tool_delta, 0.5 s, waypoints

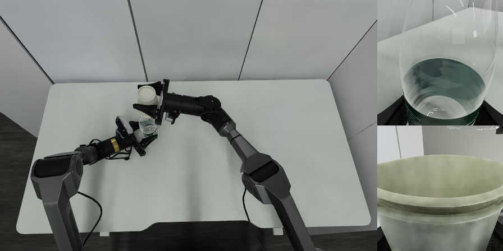R -145 668 407, -99 -11 13, -13 0 -99, 59. L -140 875 388, 81 28 52, 54 -2 -84, 61. Camera 918, 1 91 42, 100 -1 0

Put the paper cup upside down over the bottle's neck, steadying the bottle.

R563514507496506500499 L500500500500500500497
